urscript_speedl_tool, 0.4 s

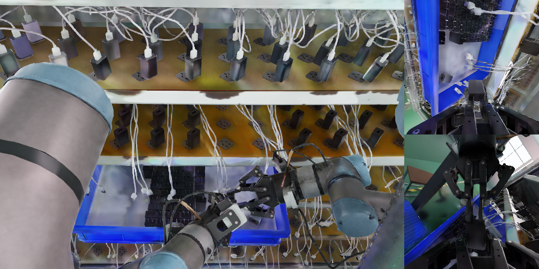R 91 690 461, -88 47 6, -34 -73 60, 37. L 79 667 424, 48 45 76, -16 -80 58, 15. Camera 661, 1 70 71, 100 -1 0

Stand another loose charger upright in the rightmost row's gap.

speedl(in_tool([0.000, 0.000, 0.000, 0.00, 0.00, 0.00]), a=5) # right
rq_move(101) # right
speedl(in_tool([-0.001, 0.002, -0.001, 0.00, 0.00, -0.01]), a=5) # left
rq_move(255) # left
